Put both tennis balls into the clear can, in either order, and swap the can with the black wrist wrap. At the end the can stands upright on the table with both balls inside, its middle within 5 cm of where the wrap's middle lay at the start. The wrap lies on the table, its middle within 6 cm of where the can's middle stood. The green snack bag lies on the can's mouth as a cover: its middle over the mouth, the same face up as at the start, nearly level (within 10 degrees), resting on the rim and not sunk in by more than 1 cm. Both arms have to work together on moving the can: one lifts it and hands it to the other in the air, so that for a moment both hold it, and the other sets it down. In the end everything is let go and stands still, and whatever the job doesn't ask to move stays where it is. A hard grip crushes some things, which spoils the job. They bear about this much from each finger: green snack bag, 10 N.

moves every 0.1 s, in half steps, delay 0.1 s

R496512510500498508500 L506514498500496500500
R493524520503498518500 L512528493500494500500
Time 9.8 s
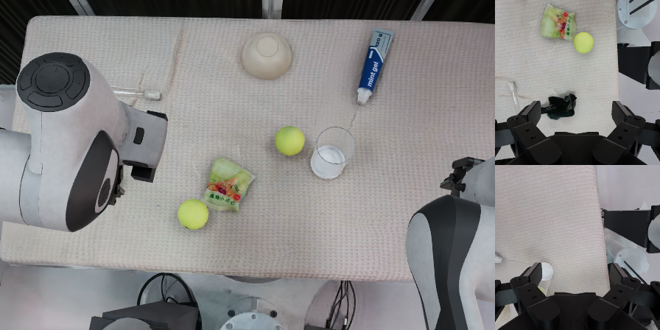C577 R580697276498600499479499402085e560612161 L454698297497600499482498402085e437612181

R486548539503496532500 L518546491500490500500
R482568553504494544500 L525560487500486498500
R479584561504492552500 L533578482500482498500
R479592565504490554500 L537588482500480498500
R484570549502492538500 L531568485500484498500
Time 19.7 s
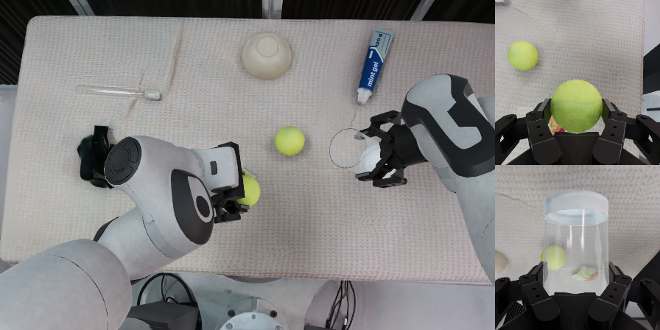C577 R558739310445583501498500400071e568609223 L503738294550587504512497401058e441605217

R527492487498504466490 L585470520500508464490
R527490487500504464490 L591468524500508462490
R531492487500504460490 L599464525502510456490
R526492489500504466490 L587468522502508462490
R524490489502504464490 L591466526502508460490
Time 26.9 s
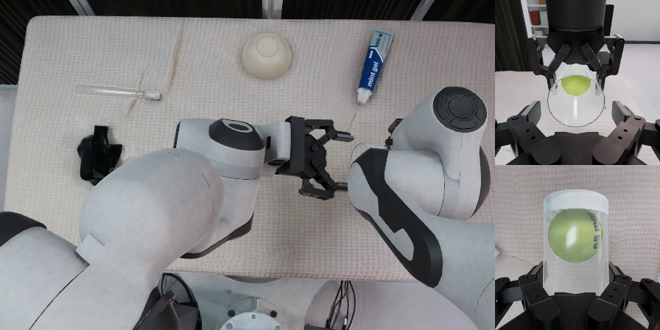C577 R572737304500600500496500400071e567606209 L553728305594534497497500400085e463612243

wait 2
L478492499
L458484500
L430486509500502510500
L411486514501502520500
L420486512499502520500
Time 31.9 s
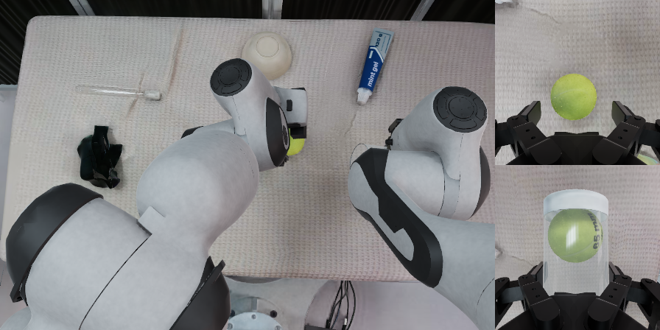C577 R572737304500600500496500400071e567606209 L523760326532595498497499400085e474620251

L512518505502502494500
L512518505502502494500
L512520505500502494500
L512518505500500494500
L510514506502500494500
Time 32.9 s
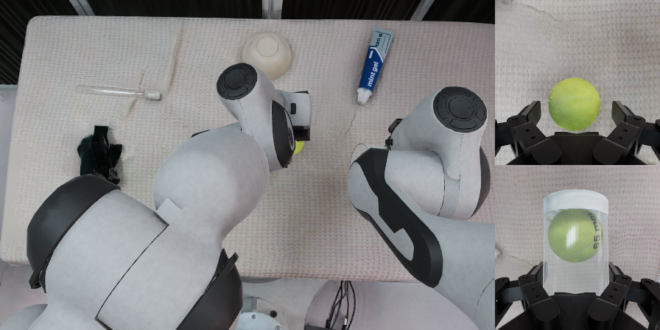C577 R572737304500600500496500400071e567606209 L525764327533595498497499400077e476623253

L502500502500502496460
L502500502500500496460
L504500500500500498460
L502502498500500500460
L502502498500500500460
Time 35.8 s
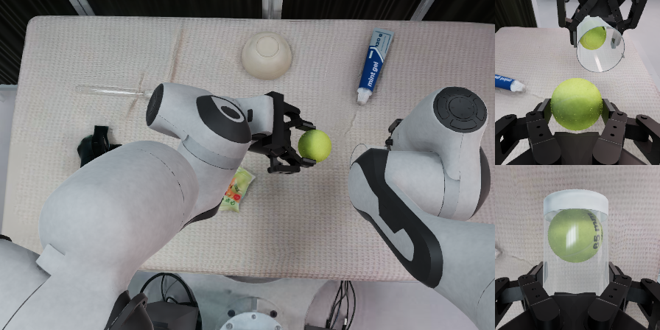C577 R572737304500600500496500400071e567606209 L536730312585553498498499400058e457610240

L528444451500502458490
L532456458500502466490
L528464465501504472490
L525476475499504480490
L521484481499502486490
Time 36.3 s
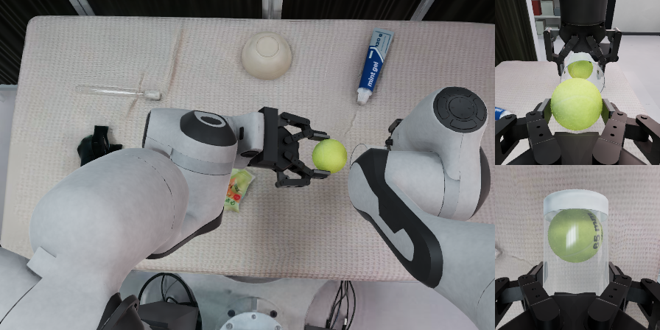C577 R572737304500600500496500400071e567606209 L541726308592538498497500400058e456610240

L519490487500502490490
L519492487500502492490
L520492489500504492490
L522492491500504494490
L520490493500504494490
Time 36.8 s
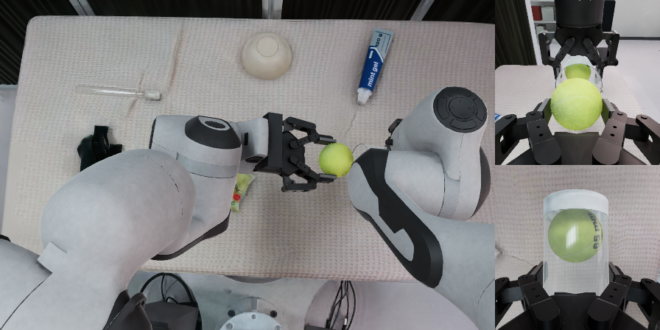C577 R572737304500600500496500400071e567606209 L544727306593537498498500400058e458610241

L516488495500502494490
L512488495500502494490
L510486496500502494490
L508486494500504494490
L508484494500504494490
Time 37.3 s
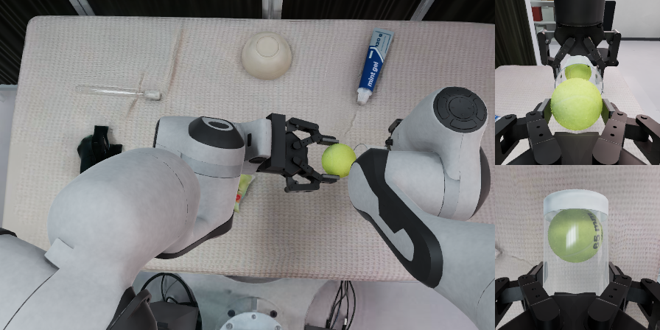C577 R572737304500600500496500400071e567606209 L545727306593535498498500400058e458611241

L506486494
L502490496
L500494498
L498496500
L496498500
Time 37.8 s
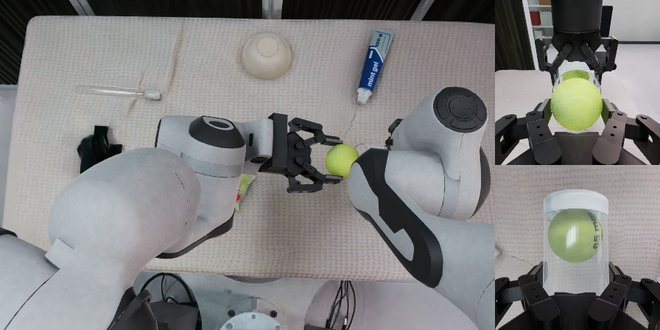C577 R572737304500600500496500400071e567606209 L546726306594534497497500400058e458611241

hold
hold
hold
L500500496
L500500496
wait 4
L510504498
L520506497
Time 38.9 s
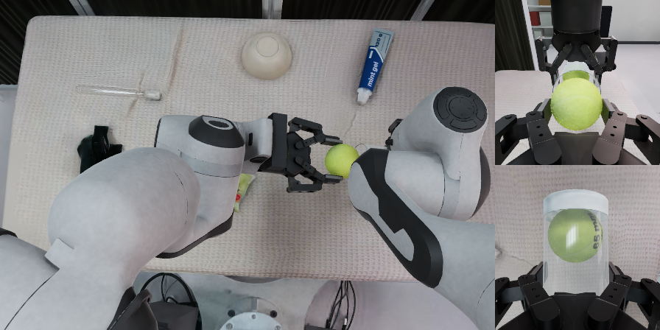C577 R572737304500600500496500400071e567606209 L546726306594534496496500400058e458611241

L524508497
L526510501
L528514505
L528516509
L525516511
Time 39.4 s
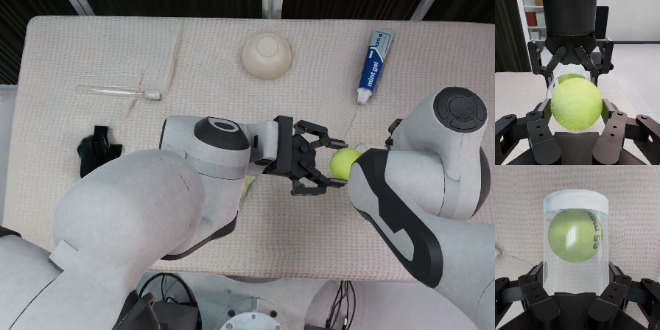C577 R572737304500600500496500400071e567606209 L549726304594533494494500400058e459611242

L525518513498494502490
L527518513500494502490
L527518513500494502490
L523518513500494502490
L519516511500494502490
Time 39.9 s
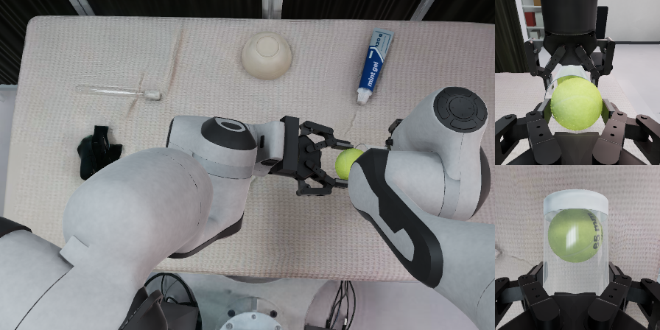C577 R572737304500600500496500400071e567606209 L551727304594533494493500400058e461612242

L517514511500494502490
L515514511500494502490
L515512511500494502490
L512512509500492502490
L510512508500494502490
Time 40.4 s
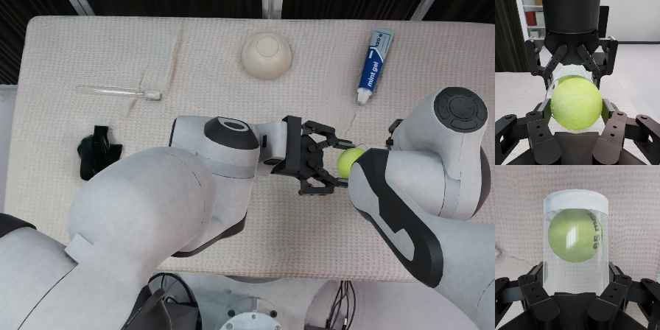C577 R572737304500600499496500400071e568606209 L553728305594534495495500400058e462612243

L506508506
L502504506
L498500506
L498498504
hold
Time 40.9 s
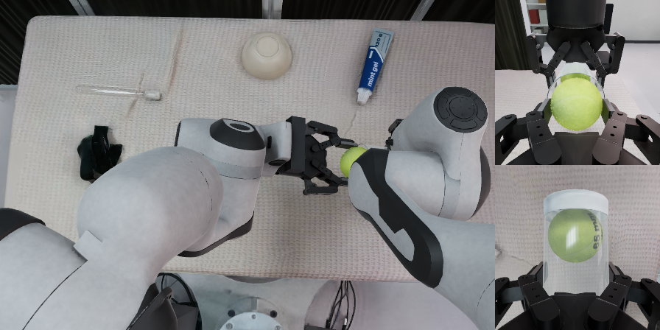C577 R572737304500600500496500400071e568606209 L553729305594535497496500400058e462613244

hold
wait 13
L498498498500500500527
L498498498500500500527
L498498498500500500527
L498498498500500500520
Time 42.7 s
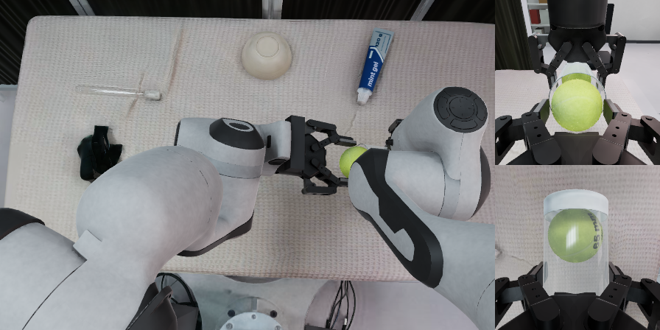C577 R572737304500600500496500400071e568606209 L553729306594534497497500400074e462613244

L498500496500500500511
hold
L498502496
hold
hold
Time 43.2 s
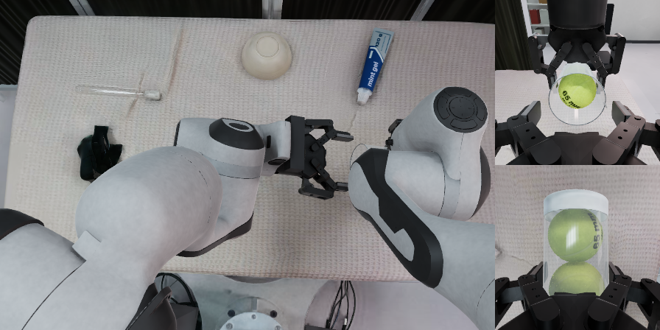C577 R572737304500600500496500400071e567606209 L553729305594535497497500400085e462612243

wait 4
L478492501
L454482502
L426480503498498504500
L406478500496498506500
L402480496492496508500
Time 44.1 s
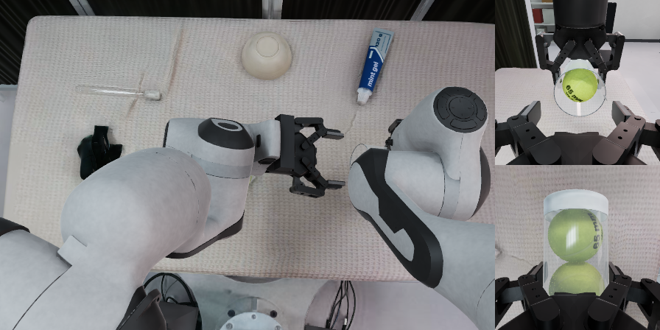C577 R572737304500600500496500400071e567606209 L543727307593536500500501400085e458610240

L402488494489492515500
L404496492485490519500
L404506494483486525500
L428504493487490521500
L428506495485488521500
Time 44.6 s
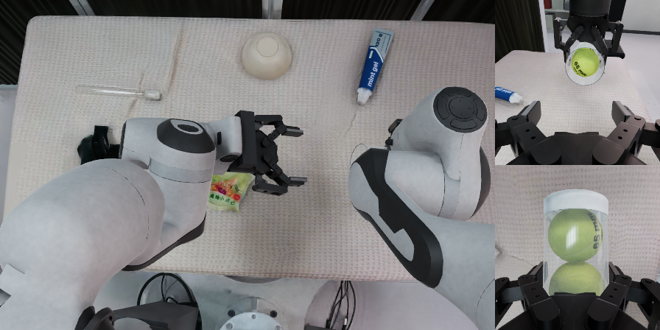C577 R572737304500600500496500400071e567606209 L526727308589546505508496400085e450607234

L422510498485486523500
L408514500483484527500
L428508501487488521500
R504500502500500506490 L424506501487486521500
R506500502500500510490 L420508504485486523500
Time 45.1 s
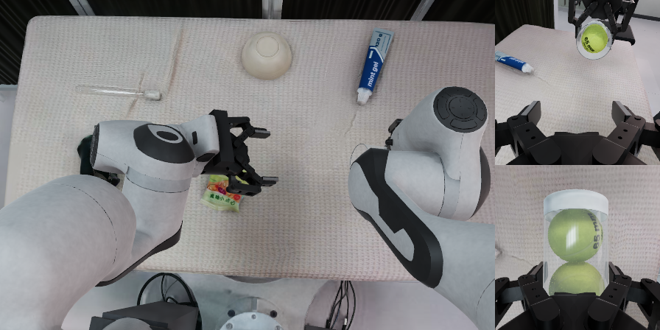C577 R572737304499600500495500400071e568606209 L512730309581557509518491402085e445606228

R508500502501498514490 L408512504483484527500
R512500501501496512490 L428508503487486521500
R518500501501494516490 L424508503487484521500
R520500501501494520490 L420510504485484525500
R520502499501494522490 L408512504485482527500
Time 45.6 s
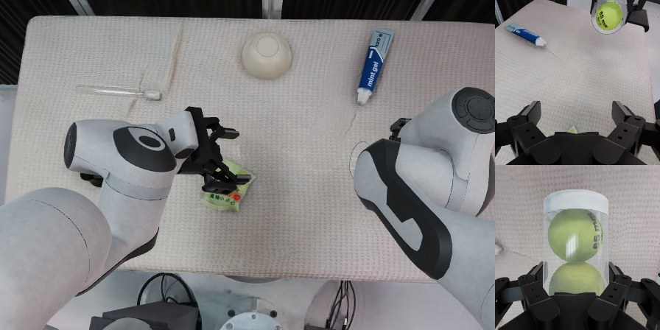C577 R572737305490600501494501400071e568606209 L499733309573567512527487405085e442605224

R520502499499494518490 L428506505489486521500
R518504497497494518490 L424506505489484521500
R516504499497494520490 L418510506487484525500
R516506499497494522490 L406512508485480527500
R518506501497494518490 L426508507489484521500
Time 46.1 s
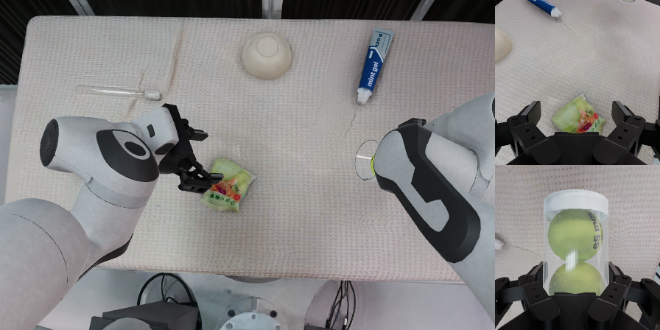C577 R574736305477597503493501400071e569606210 L482735310561578513539485409085e439605220

R518508501497492518490 L424508507489484521500
R518508501499492520490 L418510508487482525500
R518508501499492524490 L406512510485480529500
R518508501499494518490 L426508509489484523500
R520508501499494520490 L426508509489482523500
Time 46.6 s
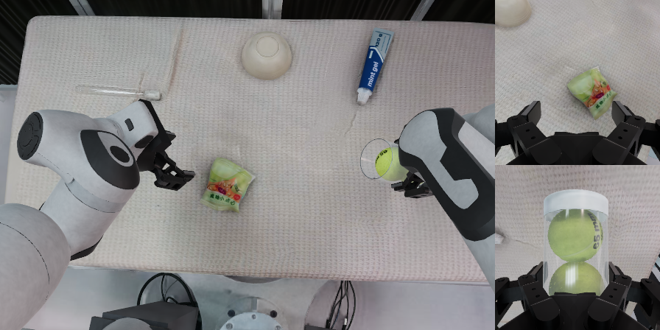C577 R575736305465594503494501400071e570606212 L467738311549586513549485414085e438605218

R518508501499494522490 L420510510489482525500
R516508501499494524490 L408512510487480529500
R516508503499494518490 L426510509491484522500
R518508503499494520490 L424510511491482522500
R516508503499492522490 L420514512489482525500
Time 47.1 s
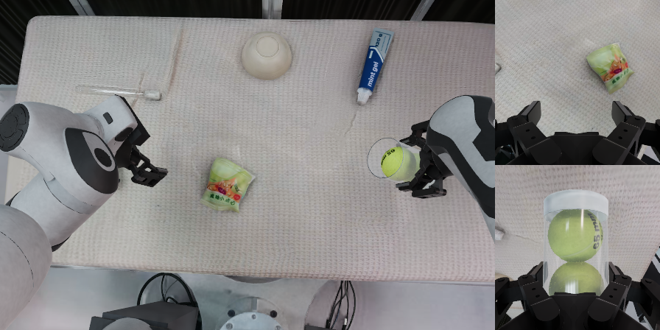C577 R576736305454589503494501400071e571607215 L453740311537592511559486420085e438605218

R518508503499494526490 L409516514487480529500
R518510503499494520490 L429516513489484525500
R520510503501494520490 L425518517489482525500
R518508503501494522490 L419520522489482527500
R516508503501494526490 L407522524487480531500
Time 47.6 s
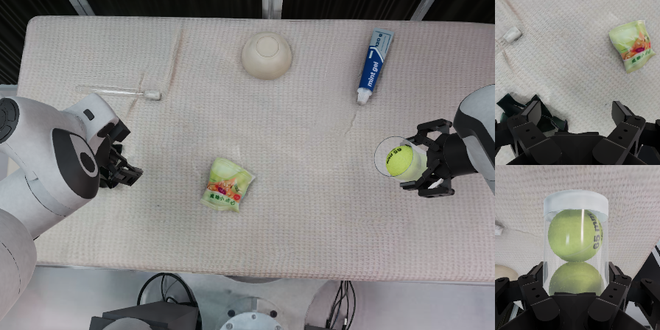C577 R578735306444583503494500400071e572609220 L440741311525597509567489427085e438605219

R518508501501494520490 L425518525489484525500
R520510501501494522490 L421518528489482525500
R518508501501494522490 L421520528489482525500
R516508503501494524490 L419520528489482525500
R518508503501496520490 L433518527491486522500
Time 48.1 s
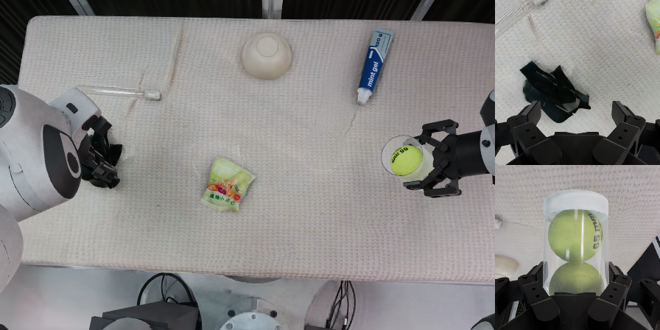C577 R579735306433574503494499400071e574611226 L424744311510599504576495435085e438605223

R520508503501496524490 L443518527491486518500
R520508501503496526490 L451516524493488516500
R520508501503494526490 L457514524493490516500
R524508501503496530490 L469512521495492512500
R524508503504496536490 L479508521496494508500
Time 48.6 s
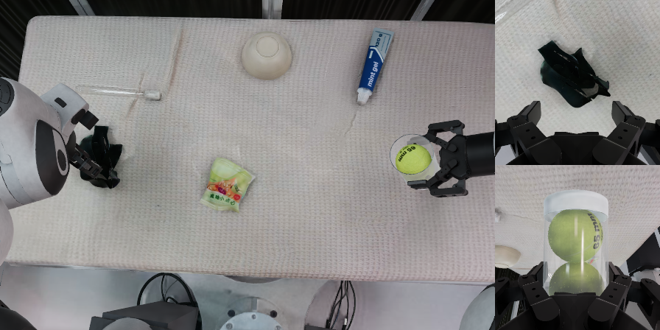C577 R581735306424565504495499400071e577614232 L417745312503600501579498439085e437605226

R526508505504496540490 L487508521498496506500
R530510505504496542490 L491506518498498506500
R530512505504496542490 L491506518498498506500
R528514505504494540490 L491506518498498506500
R522514505504494534490 L493506516
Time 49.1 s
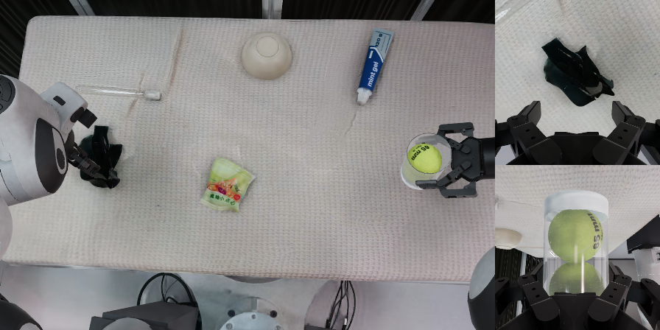C577 R585734306410543505494499400071e584621241 L416745314501600500579499439085e437606228

R516512505503494526490 L495504512
R510510506503496518490 L496504506
R506506504503496512490
R504504500502496508490
R504502498504496506490
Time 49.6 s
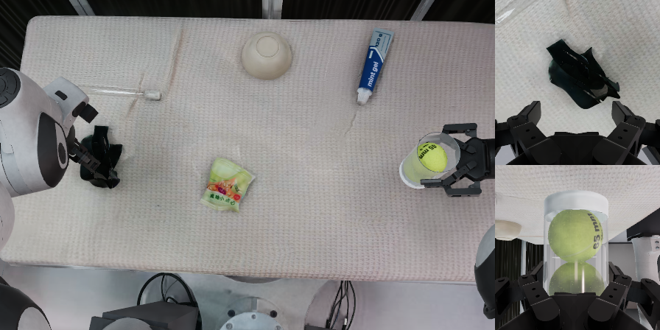C577 R586735307407536504496498400071e588626246 L416746315500600499580500440085e437606231

R504502496504498506490
R506504496
R504504496
R502504498
hold
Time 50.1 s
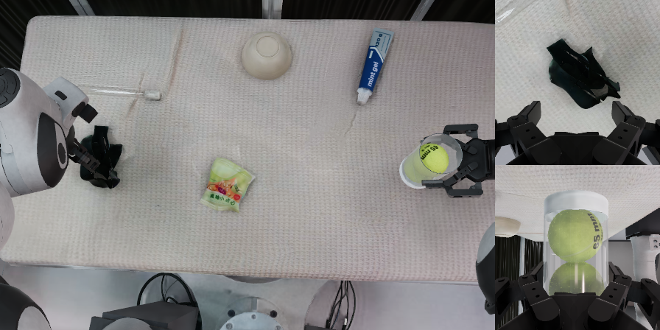C577 R587735307406534504496500400071e588627247 L416746315500600499580500440085e437606231

hold
hold
L502496498
L502498498
hold
hold
L502500496
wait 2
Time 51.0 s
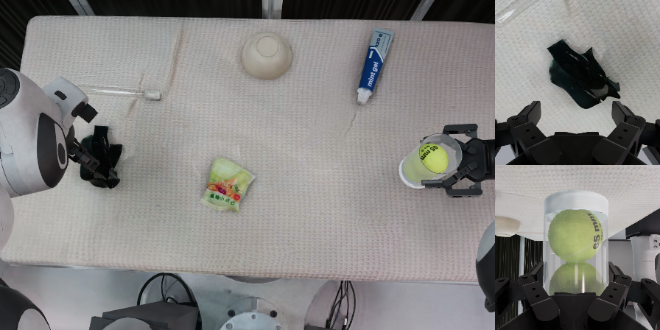C577 R587735307406534503497500400071e589628247 L416746315500600500580500440085e437606230

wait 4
L500500502500508500500
L500502502500518500500
L502502502500534500500
L502504500500544500500
L502506500500552500500
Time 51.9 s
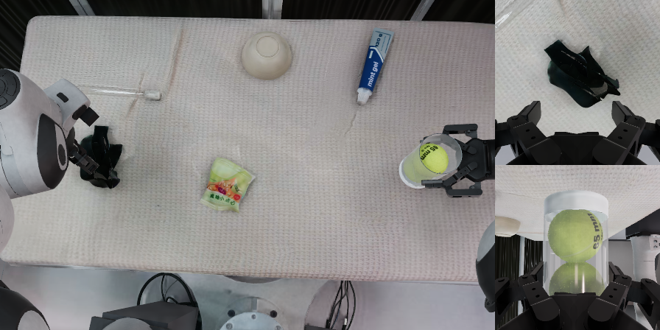C577 R587735307406534503497500400071e589628247 L416746315500600500572500431085e437606230

L504506502500554500500
L504508502500556500500
L504508502500558500500
L504510502500558498500
L504510502500558498500
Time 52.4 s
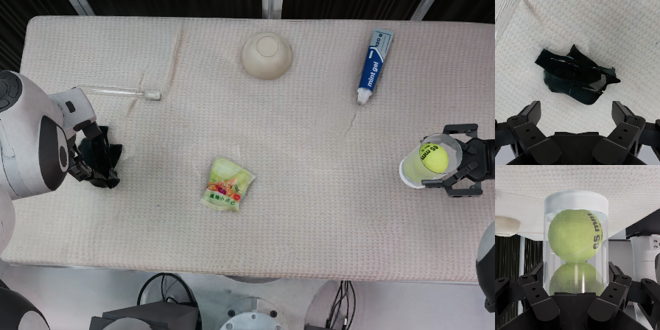C577 R587735307406534503496500400071e588628247 L416746314500600500541500409085e437606230

L504510504500558498500
L504512504500558498500
L504512504498558498500
L502512504498556498500
L502514504498556498500
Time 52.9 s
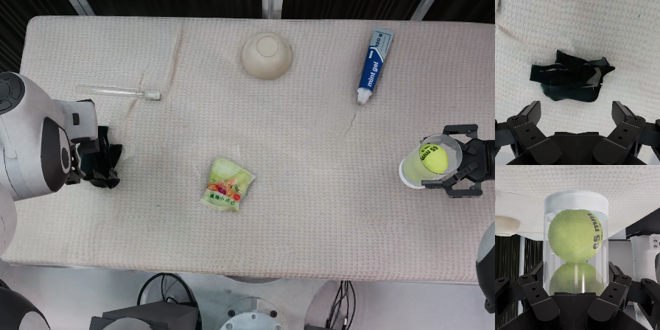C577 R586735307406534503496500400071e588627247 L417747314500600500510500400085e437606230

L502514504498556498500
L502516504498556498500
L502516504500558498500
L502518504500558498500
L502518504500556498500
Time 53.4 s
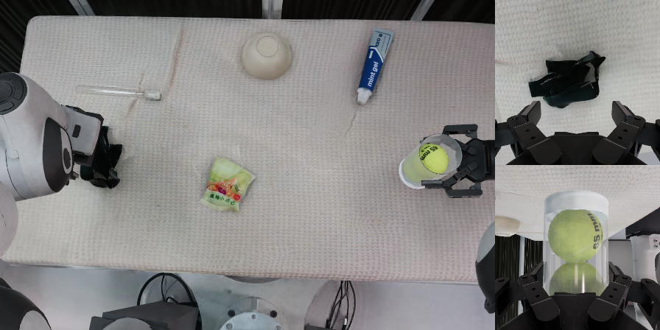C577 R586735307406534503496500400071e588627247 L418747314500600500471500404085e437606230

L502518504498556498500
L502516506498556498500
L502516506498556498500
L500516508500556498500
L500516508500556498500
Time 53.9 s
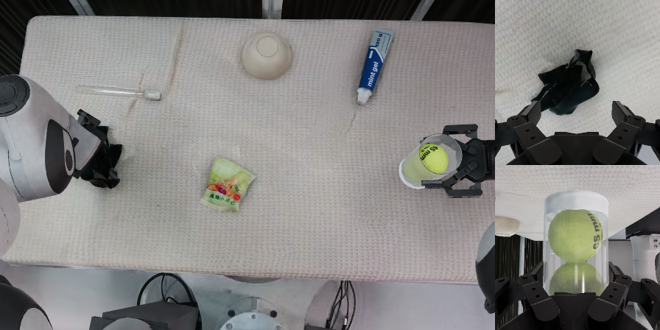C577 R587735307406534503496500400071e588627247 L418748314499600500439500420085e437606231

L500516506500556498500
L502518506498556498500
L502518506498556498500
L502518506498556498500
L502518506498556498500
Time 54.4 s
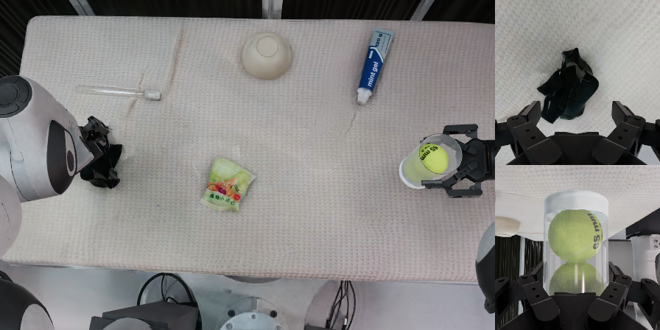C577 R587735307406534504496500400071e588627247 L419749314499600500417499444085e437606232

L502516506500556498500
L502516506500556498500
L502518506500556498500
L502518506498554498500
L502536506498542498500
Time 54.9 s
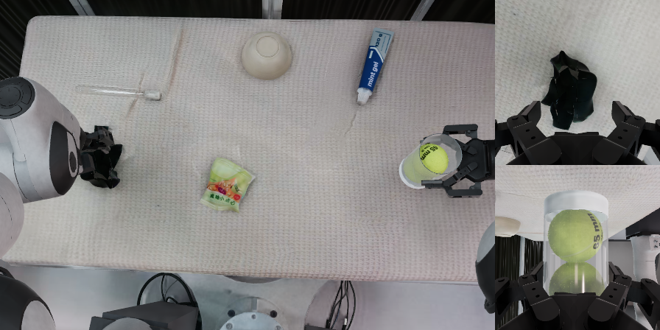C577 R587735307406534504496500400071e588627247 L419750314499600500402499478085e437607234

L500554506498532498500
L500572506498520498500
L500580504498510498500
L500570506
L502562508
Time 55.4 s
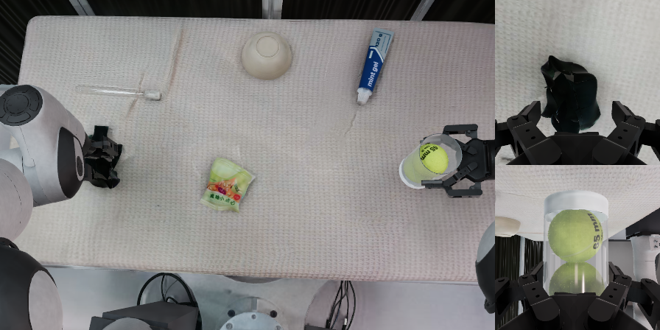C577 R587735307406534504496500400071e588627247 L419760313499600500401499489085e437609241

L502552510
L503544512
L501540514
L501534514
L499534514
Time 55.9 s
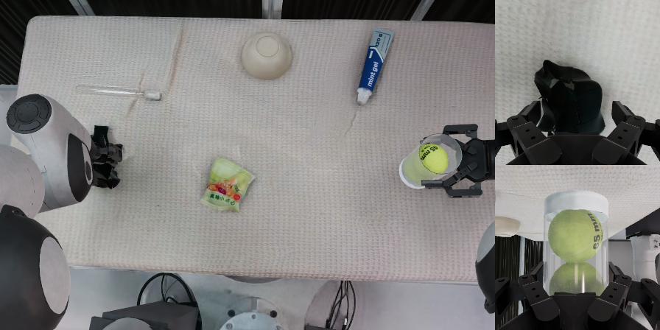C577 R587735307406534504496500400071e588627247 L419765313499600500401499489085e437611247

L499534514
L497534514
L497532514
L495526514
L495520512
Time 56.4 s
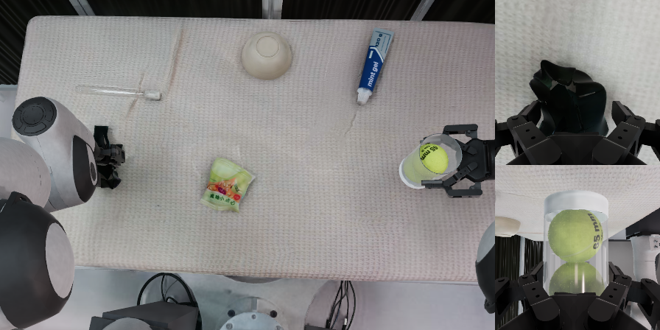C577 R587735307406534504496500400071e588627247 L420768313499600500401499489085e437613250

L493516512
L493514512
L493514512
L494514510
L496512506498500498460
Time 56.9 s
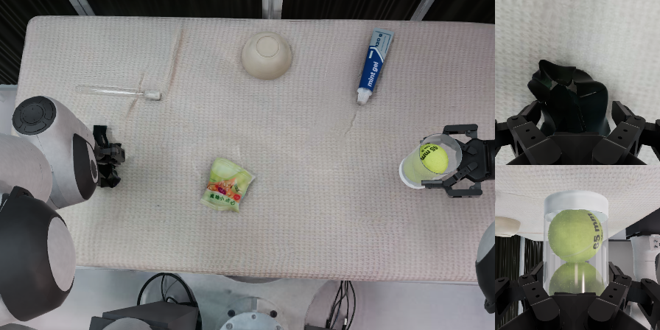C577 R587735307406534504496500400071e588627247 L419769314500600500401500489083e437614252

L498510504498500500460
L498504502500500500460
L500502498500500500460
L500498498500500500460
L500494500500500500460
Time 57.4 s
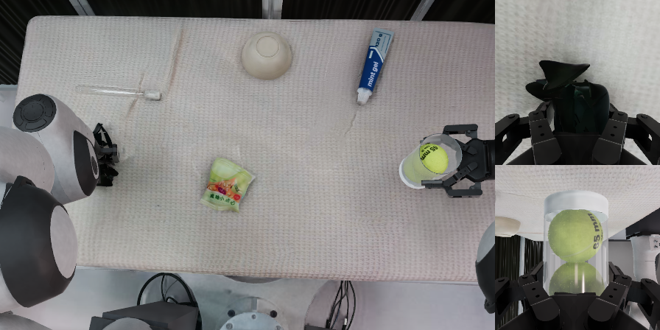C577 R587735307406534504496500400071e588627247 L419771315500600499401500489041e436615254

L502494500502500500460
L502494500500500500464
L502494498500500500473
L502494498500500500481
L502494498500500500484
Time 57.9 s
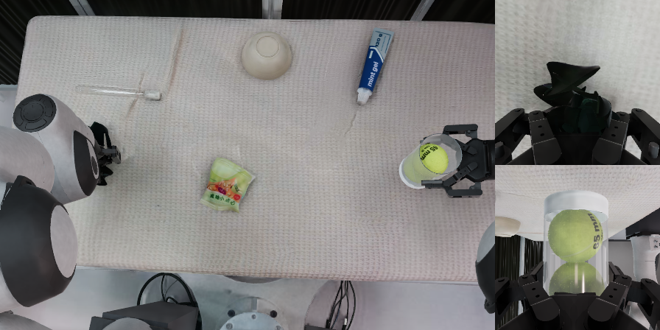C577 R587735307406534504496500400071e588627247 L419771315500600499401500489014e436615254

L502494498500500500486
L502494498500500500486
L502494498500500500487
L502496496
L502498496
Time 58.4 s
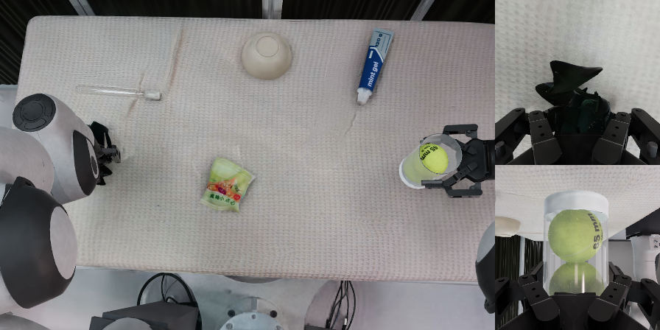C577 R587735307406534504496500400071e588627247 L419770315500600500401500489012e436615254

L502500494
L502500494
L502500494
hold
hold
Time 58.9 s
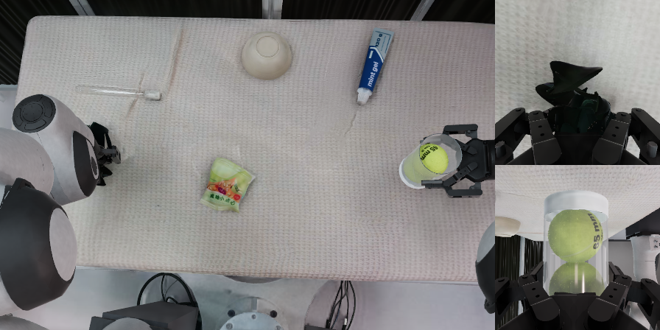C577 R587735307406534504496500400071e588627247 L419770314500600500401500489012e436614253

hold
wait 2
L504476502
L508450502
L514418503
L520396501502496500490
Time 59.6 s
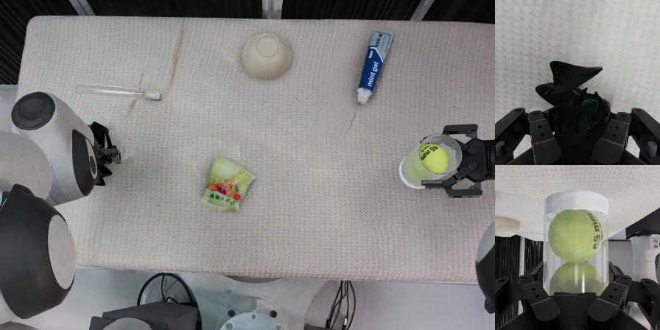C577 R587735307406534504496500400071e588627247 L420764315500600498400500490012e437611246

L544388498502488500490
L564388495502480500490
L584416492502472500490
L596444494502466500490
L598470494502464502490
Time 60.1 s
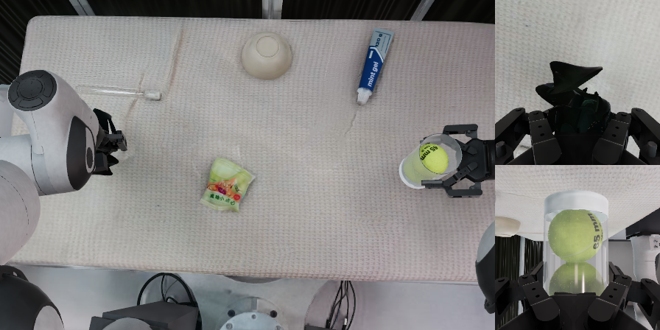C577 R587735307406534504496500400071e588627247 L433747315501600499403500477011e439606232

L596490494500464502490
L596498498500462502490
L592502500500462502490
L594502502500462500490
L594502504500460500490
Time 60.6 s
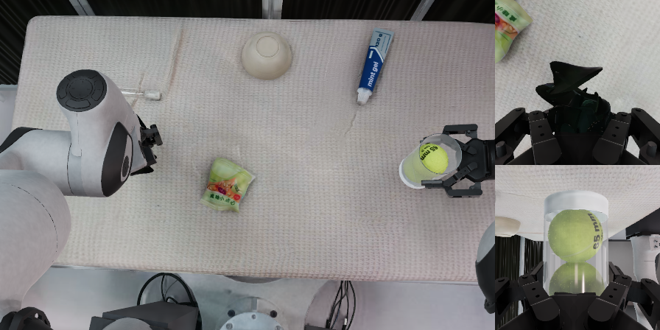C577 R587735307406534503496500400071e588627247 L449746314500600499409500458011e442606228

L594502504500460500490
L598502508500460500490
L601502511500460498490
L601504513500460498490
L603506513500458498490
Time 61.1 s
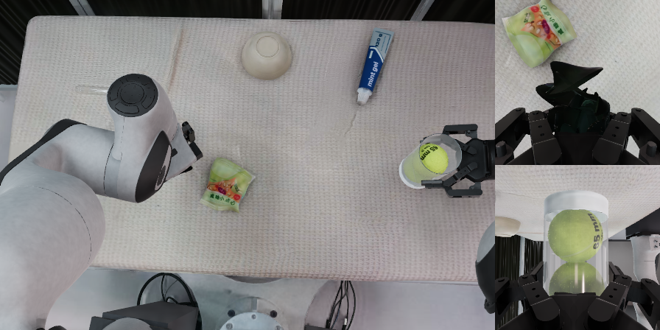C577 R587735307406534503496500400071e588627247 L466745313499600501422500438011e445606228

L605510513498458498490
L605512513498460498490
L607512515496460498490
L609512515496460498490
L607512517496460498490
